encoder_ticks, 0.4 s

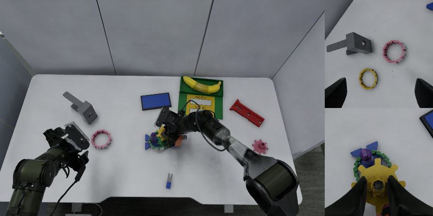R joints 35 113 -80 24 41 -51, 346 9 126, 16 45 -88, 94 -33 0, 23. L joints -3 52 -49 0 54 46, 242 287 263, 58 -2 -81, -62 -66 -42, 79. Camera 17 27 952, 46 0 -89, 3 -100 2
2450,3329,1141,2319,2518,1464,23,2018,2635,1496,2049,2667,2568,79

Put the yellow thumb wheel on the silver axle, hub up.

2449,3336,1146,2323,2511,1458,0,2018,2635,1496,2049,2667,2568,80
